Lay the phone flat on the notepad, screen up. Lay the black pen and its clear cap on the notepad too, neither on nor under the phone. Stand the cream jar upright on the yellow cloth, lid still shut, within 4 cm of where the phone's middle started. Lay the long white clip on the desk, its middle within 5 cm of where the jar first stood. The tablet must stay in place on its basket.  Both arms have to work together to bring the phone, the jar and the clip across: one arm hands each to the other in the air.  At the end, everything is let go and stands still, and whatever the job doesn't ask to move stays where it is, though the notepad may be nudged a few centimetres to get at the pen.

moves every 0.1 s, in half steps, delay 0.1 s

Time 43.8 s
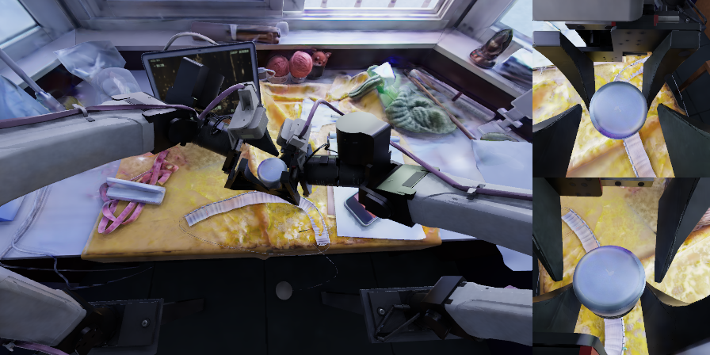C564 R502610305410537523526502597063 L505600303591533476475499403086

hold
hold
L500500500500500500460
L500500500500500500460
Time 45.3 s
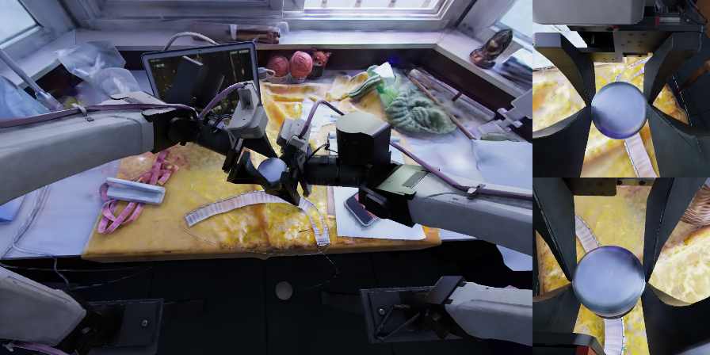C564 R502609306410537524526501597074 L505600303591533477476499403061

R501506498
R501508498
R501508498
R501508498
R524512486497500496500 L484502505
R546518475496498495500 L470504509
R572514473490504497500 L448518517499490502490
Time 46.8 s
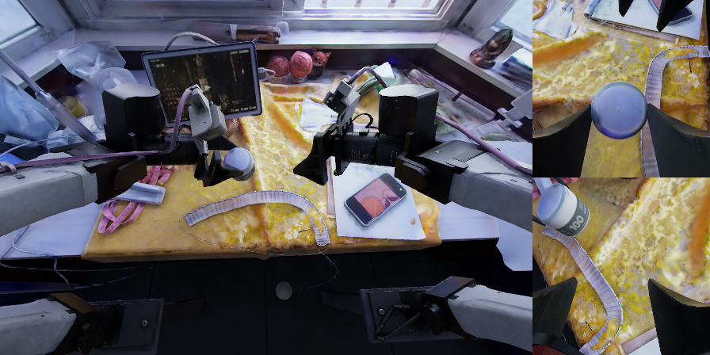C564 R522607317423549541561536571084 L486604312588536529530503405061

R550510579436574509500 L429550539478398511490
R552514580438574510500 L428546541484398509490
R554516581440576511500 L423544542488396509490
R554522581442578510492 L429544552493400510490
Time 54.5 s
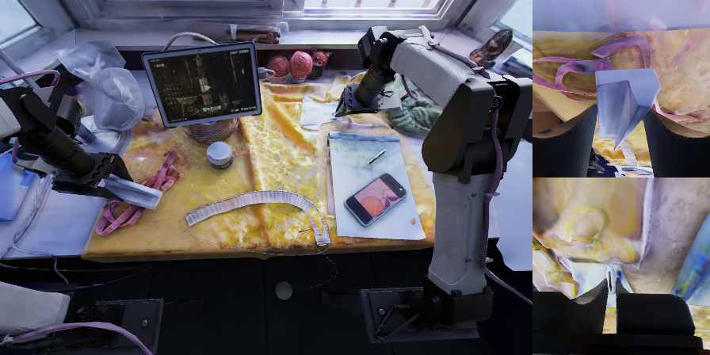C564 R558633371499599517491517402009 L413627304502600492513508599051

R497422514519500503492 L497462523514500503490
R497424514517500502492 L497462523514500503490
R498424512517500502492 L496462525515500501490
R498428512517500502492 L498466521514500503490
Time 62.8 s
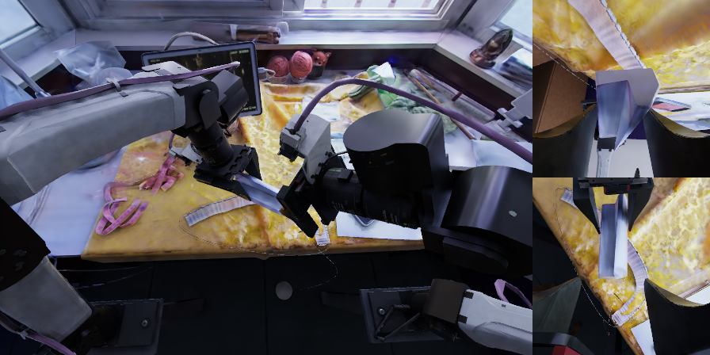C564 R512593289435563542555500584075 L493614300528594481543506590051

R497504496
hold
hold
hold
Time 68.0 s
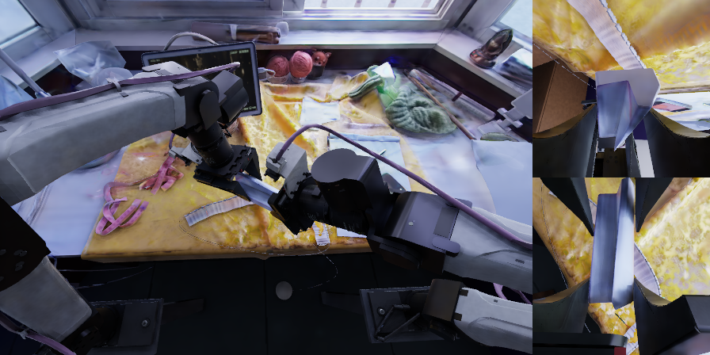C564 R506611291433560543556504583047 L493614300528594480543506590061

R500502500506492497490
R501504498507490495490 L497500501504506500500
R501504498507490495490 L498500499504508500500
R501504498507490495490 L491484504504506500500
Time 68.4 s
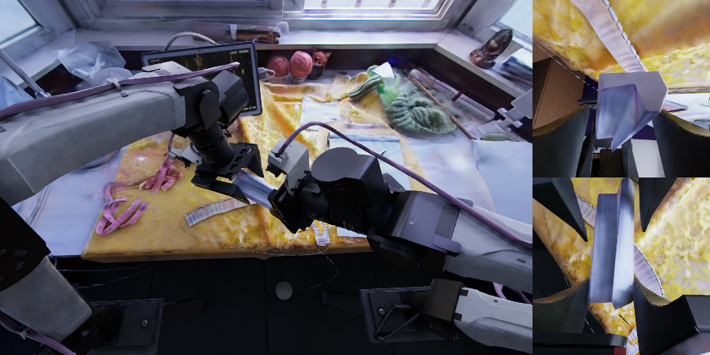C564 R506611292433560544558506581047 L493614300529594480541507591070

R501504498506492497490 L484468509504506502500
R515488490505494498490 L474432515505504498500
R528474481 L466404525512502495500
R560468485504506502490 L441420516509502496500
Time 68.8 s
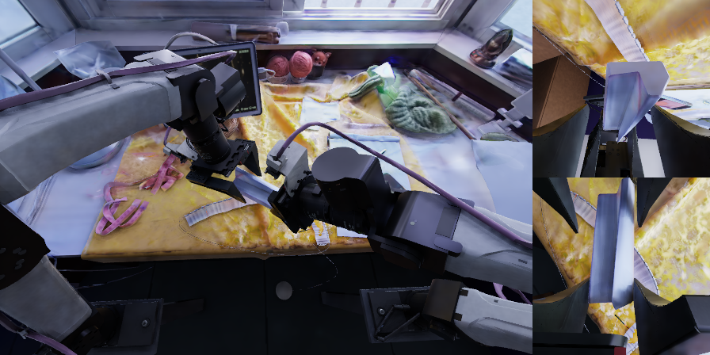C564 R507610291433560544556502583047 L491609300527594478543509590070

R583468495503514506490 L423438504508502498500
R622492514502528505490 L412450495508504498500
R659514534499542502490 L399460489507504499500
R673524541500548500490 L410474485506506501500
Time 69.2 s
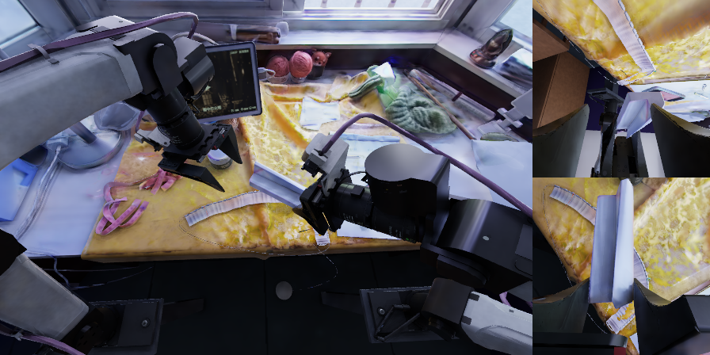C564 R521603292434555551562503578047 L480601302529593479541507591070

R667526536499546502490 L426478485506508501500
R659528529498542504490 L456484485506508501500
R654532526498538504490 L474488488506506501500
R650542525497534505490 L486490488505506503500
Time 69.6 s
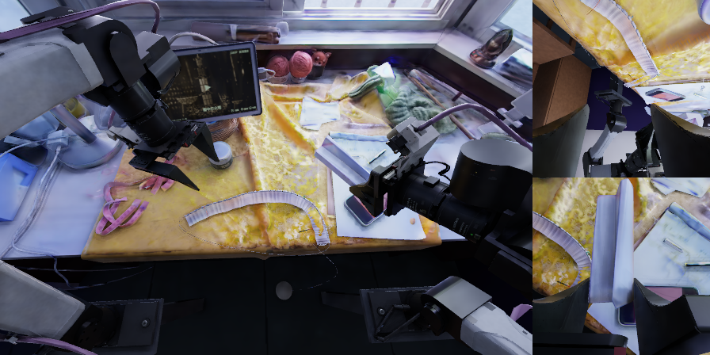C564 R552603302454552572585502552047 L470599301529593480542507590070

R643548525495530504490 L488490489504504502500
R637552524497528505490 L487490491
R632550526501526507490 L489490492
R633556524501526507490 L490492493
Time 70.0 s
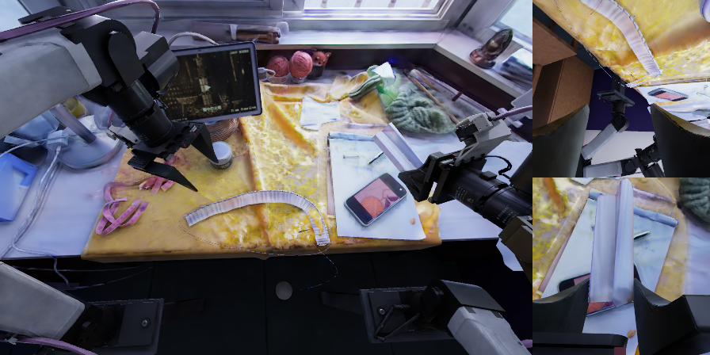C564 R582605309478549585597501525047 L470598301529594479544506590070

R633560524501528510490 L493494496
R637550529504530509490 L495498497
R641540533507534508490
R631542530507534508490
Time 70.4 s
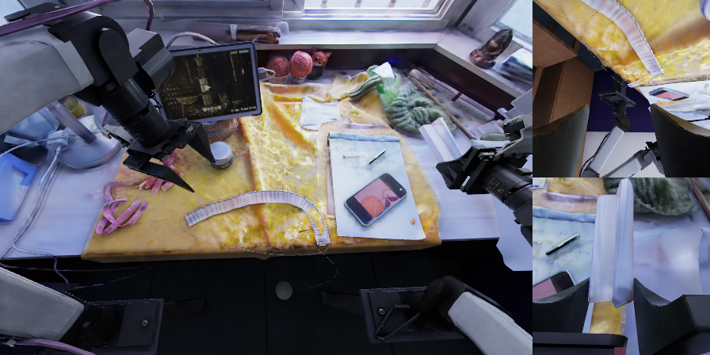C564 R611611317498544590600500502047 L468597300528594481544505590070

R625546529504536509490
R576572511500526513490
R533600493494518515490
R500602484491510516490
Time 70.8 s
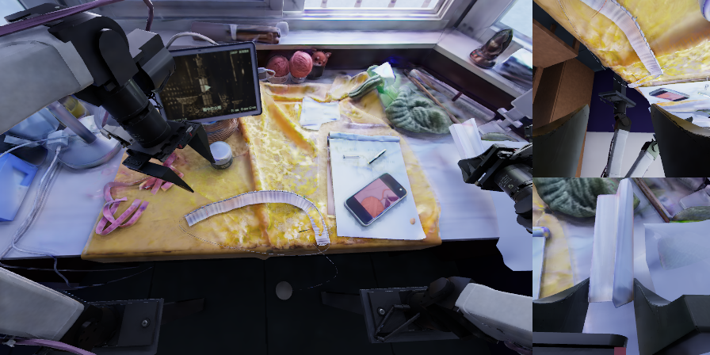C564 R631619323513539591599499486047 L468597300528594481544505590070

R484604475488506518490
R483580477490506518490
R486560479492504514490
R483544482493504512490
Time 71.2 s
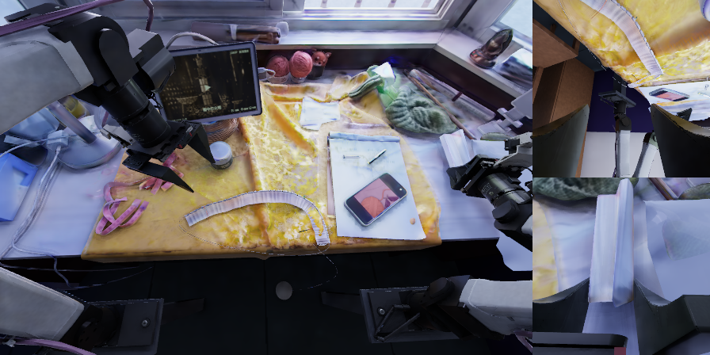C564 R631630322514541590599501485047 L468597300528594481544505590070

R482534483493502512490
R482528483496502512520
R482526483496502512520
R482526483493502512517
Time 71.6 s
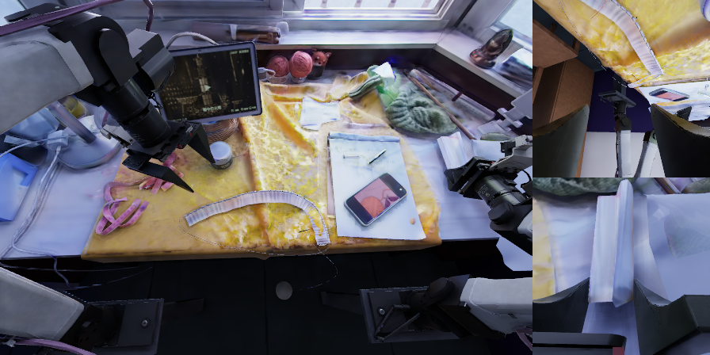C564 R631631323514541590599500484056 L468597300528594481544505590070

R479530480492502514500
R481528481492502514500
R484524484494502511500
R490516490496502507500
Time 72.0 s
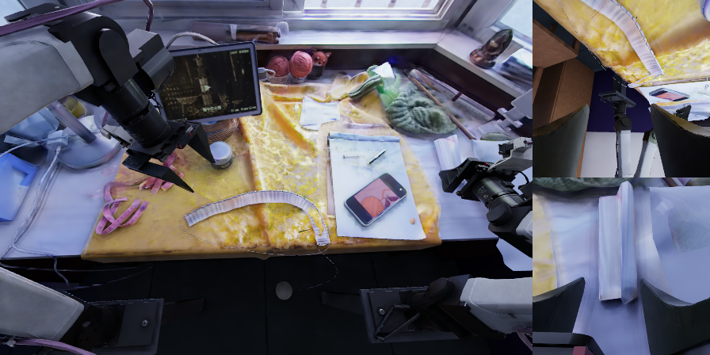C564 R630633321513542590599503484066 L468597300528594481544505590070

R494486490500500504500
R497458489502498501500
R500422487504500497500
R507386495509498491500
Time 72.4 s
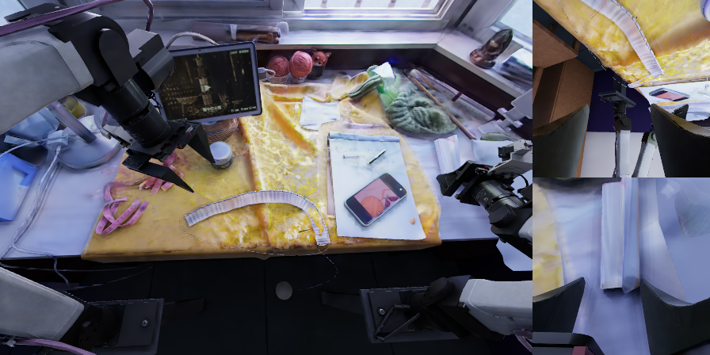C564 R628633318512547587598508483066 L468597300528594481544505590070

R510372494513498489500
R512370491513498489500
R509388491511498488500
R511400497512496486500
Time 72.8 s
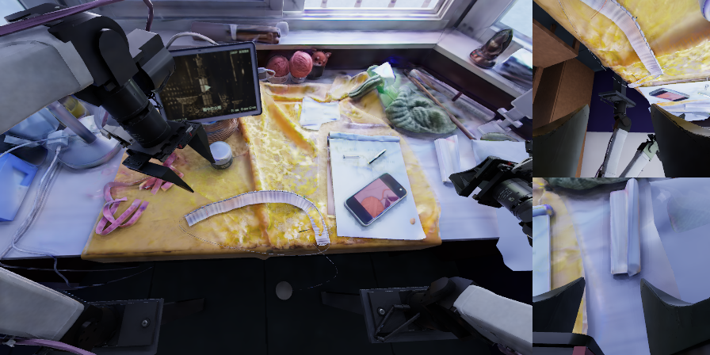C564 R626621312512549586597511480066 L468597300528594481544505590070

R514424508512494486500
R515442510510494485500
R511456513509494487500
R512458511509494487500
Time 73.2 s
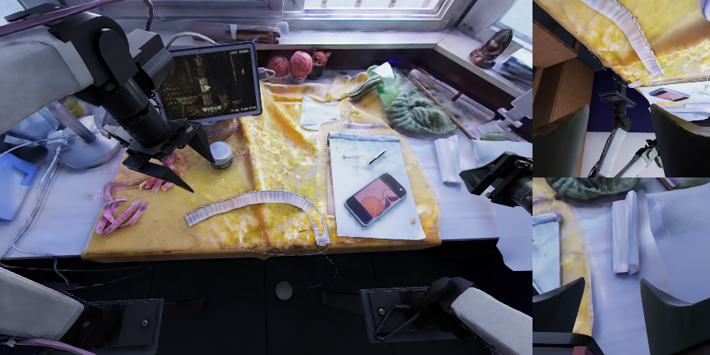C564 R626615311512548587597511481066 L468597300528594481544505590070

R514458512509496487500
R514458512508496486500
R510464510507496488500
R505478507505496491500
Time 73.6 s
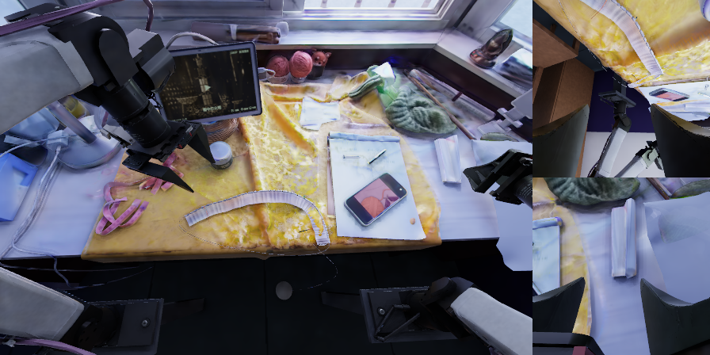C564 R627612312513545588598508482066 L468597300528594481544505590070

R501492503
hold
hold
hold
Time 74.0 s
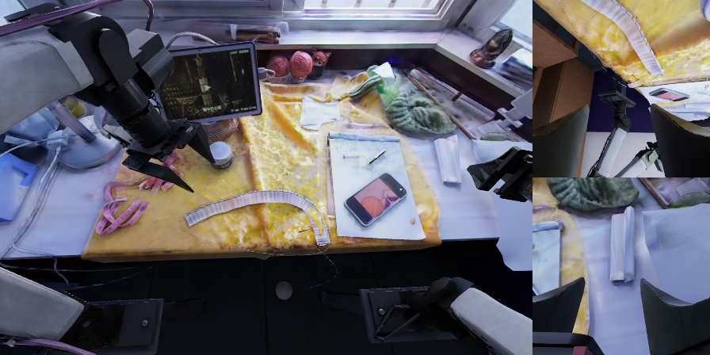C564 R627610313512544589598506484066 L468597300528594481544505590070

L509502505504510500500
L518502512508522498500
L525510513514546499500
L533516515520568497500
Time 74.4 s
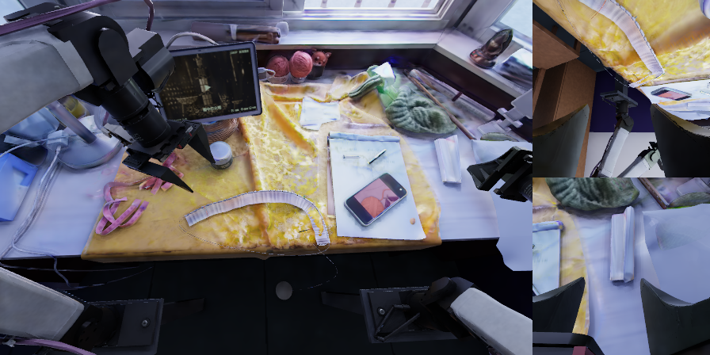C564 R627610313512544589598506484066 L469597300528594481548503588070

L535530510521584500500
L534534509522594501500
L531534510525598500500
L530534512526600498500
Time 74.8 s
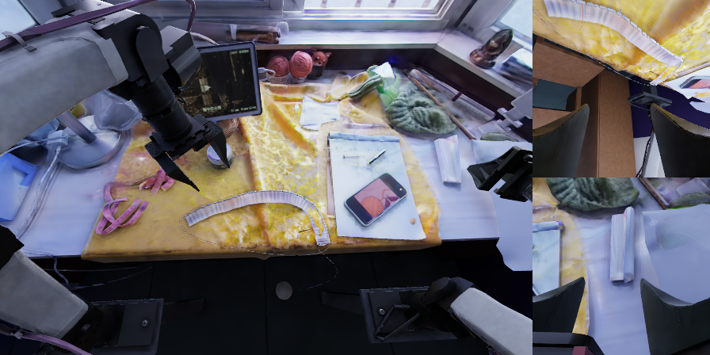C564 R627610313512544589598506484066 L475599300523595480578494562070

L528534511525600500500
L528536511525602500500
L530536512524602502500
L529536513524602502500
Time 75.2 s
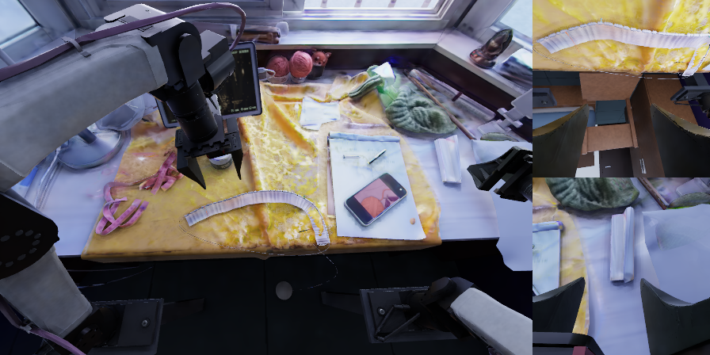C564 R627610313512544589598506484066 L480603300516597483598487517070

L530536516521604502495
L530538516521604502495
L531538519521604502494
L533538518521602502500
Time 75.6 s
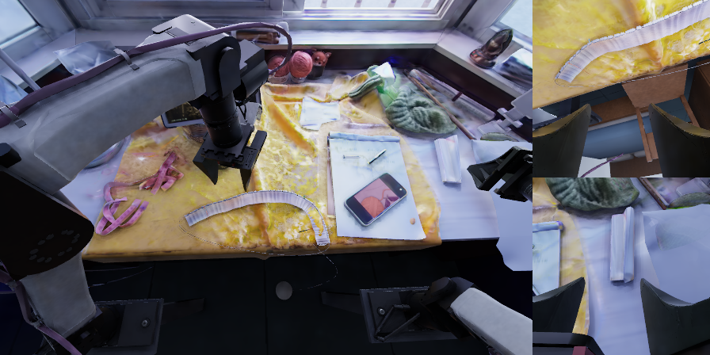C564 R627610313512544589598505484066 L484606299508599486593487467065

L536536522521602502495
L538538523519604503500
L532536520518604505494
L529536518518604505495
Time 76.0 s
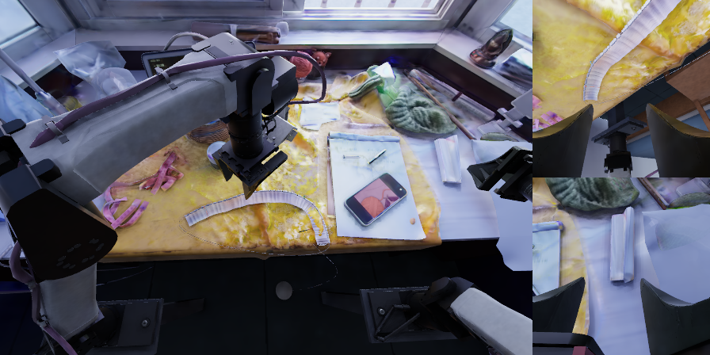C564 R627610313512544589598505484066 L488610299503600491566492425060

L524538515515598506494
L518544510513592509500
L508554507509566509500
L505556507505542507500
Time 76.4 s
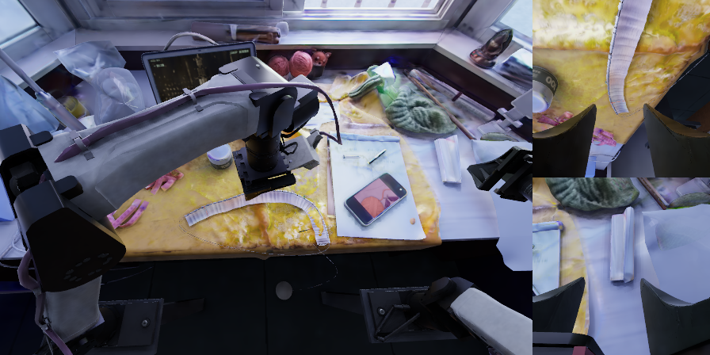C564 R628610313512544589598505484066 L492614299500600498525498403053

L501536507504522505500
L503518506503512504500
L507510504504508502500
L509506505504506502500
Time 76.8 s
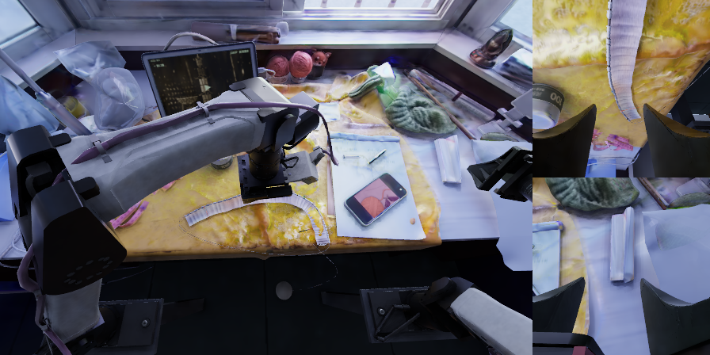C564 R628610313512544589598505484066 L491619300498600499514499401053

L507508504
L507508504
L508506502
L508506502
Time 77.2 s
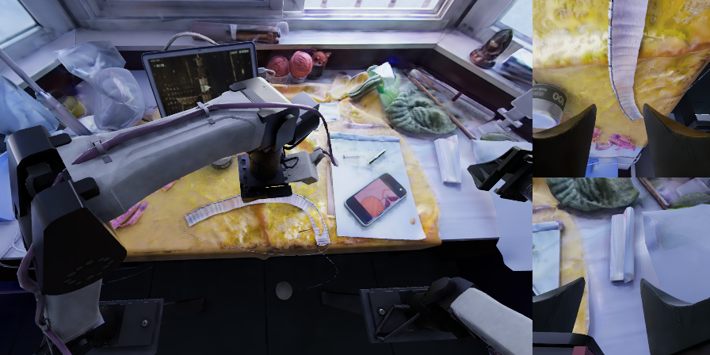C564 R628610313512544589598505484066 L491619300497600500512500401053

L506506501
L505506503
L504506502
L504506502
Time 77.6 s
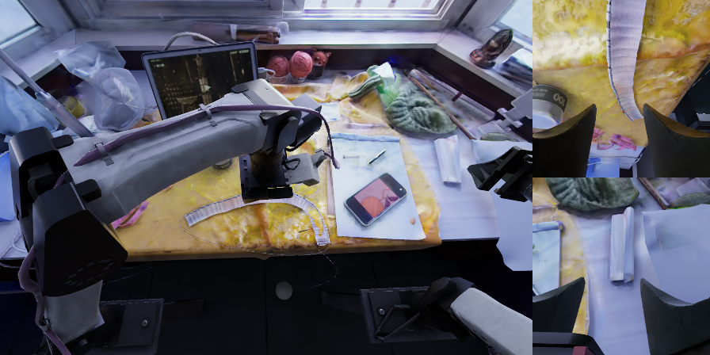C564 R628610313512544589598505484066 L491620300497600500511501401053

L504502502
hold
L504498502
hold
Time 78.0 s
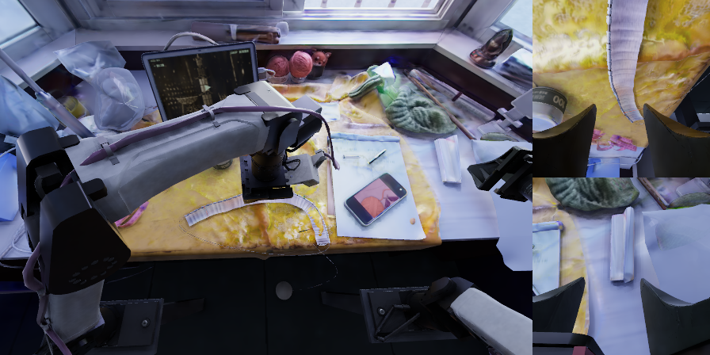C564 R628610313512544589598505484066 L492620300496600500511500401053

hold
hold
hold
L501518498
L499534497
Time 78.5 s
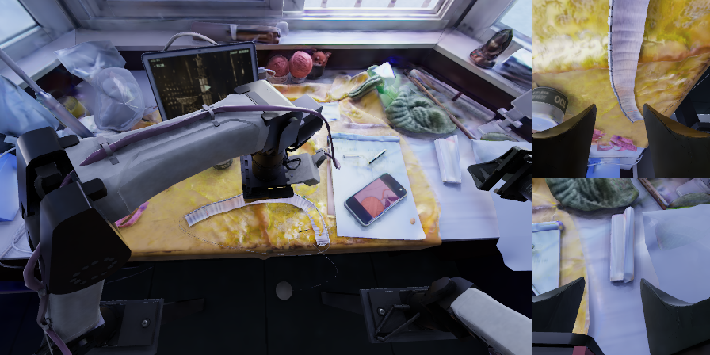C564 R628610313512544589598505484066 L492620301497600501511501401053

L493564492496500503500
L481586481490500510500
L479580480490500510500
L479564480491500509500
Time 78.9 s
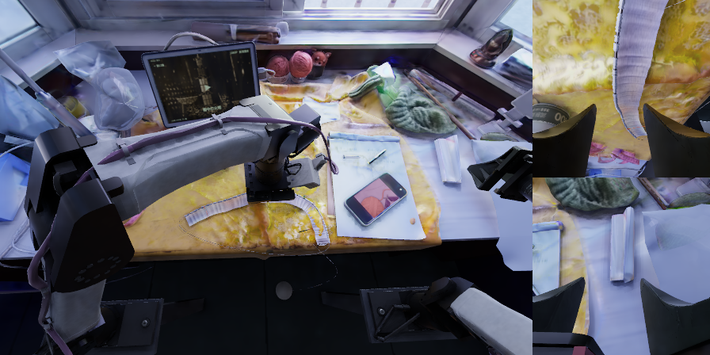C564 R628610313512544589598505484066 L494629302499600502511502401053

L484528484495498504500
L490504490497498501500
L492500489498500499494
L494500490498500499494
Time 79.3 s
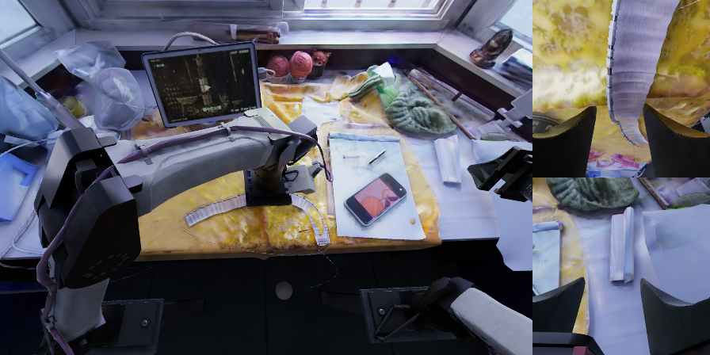C564 R628610313512544589598505484066 L492633301496600501511502401052

L493502487496500498488
L493500487496500498488
L493500487496500498488
L494500485496500498488
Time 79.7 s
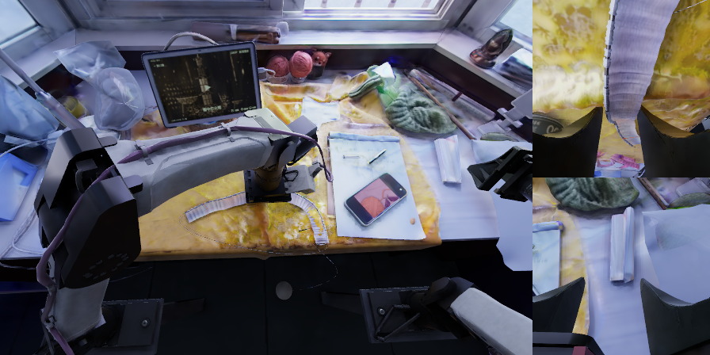C564 R628610313512544589598505484066 L492633301496600502511502401037

L497496489496498498488
L500492491497498496488
L501490494497500496488
L500490496499500497494
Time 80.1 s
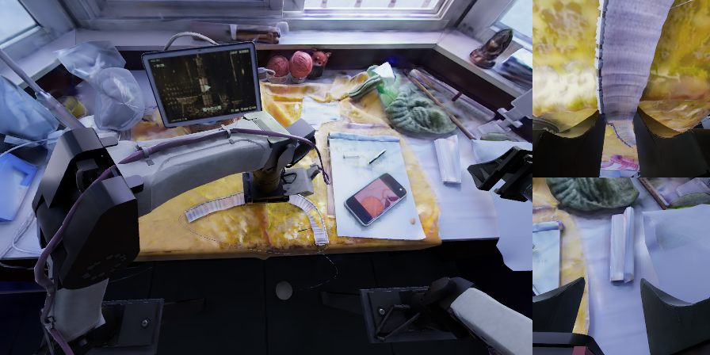C564 R628610313512544589598505484066 L491634300496600500511501401029

L501492498501500498494
L489494508500500500494
L480496516501498503504
L477494522
